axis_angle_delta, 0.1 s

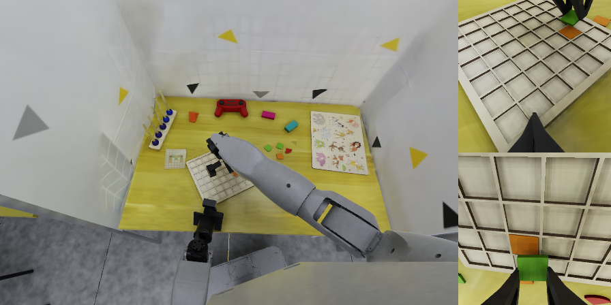R 499 -97 36, -11 -29 -95, 98 13 -15, 24. L 389 38 23, 74 -43 -51, -50 -86 -1, 0. Base. Head -17 64. Camera 178 37 886, 42 -13 -90, -31 -95 -1

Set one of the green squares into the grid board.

right position: 0.5 -0.4 -0.2; rotation: -0.89 0.28 -0.35 0.9; gripper: 2.3
left position: -0.2 0.2 -0.3; rotation: 0.43 0.89 0.16 1.6
